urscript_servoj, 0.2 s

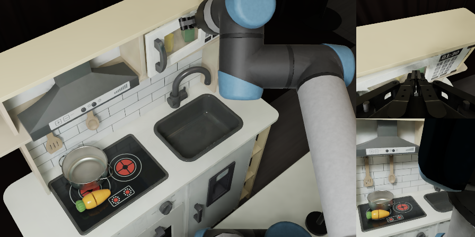R joints -219 -120 115 -133 -75 -14, 456 -112 377, 72 -24 -65, -32 -95 0, 1. Camera -91 380 914, 50 -40 -77, -62 -78 0
servoj([-3.8225, -2.0871, 2.0065, -2.3239, -1.3013, -0.2360])
rq_move(252)

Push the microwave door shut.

servoj([-3.8011, -2.0788, 2.0194, -2.3664, -1.3208, -0.2132])
rq_move(255)
